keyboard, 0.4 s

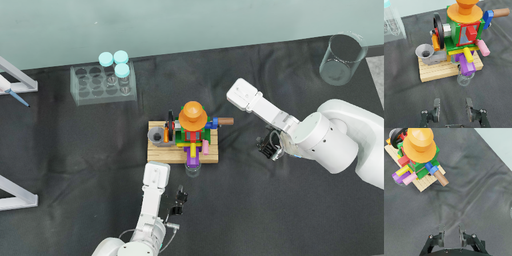R 154 883 417, -20 86 47, 60 -27 75, 24. L -53 994 338, 18 60 78, 98 -1 -22, 43. Camera 1083, 0 90 44, 100 0 0

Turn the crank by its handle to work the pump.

R> a23 r9 w10 k2 q8 l7 L> a50 r33 w4 k4 e2 j2 x1
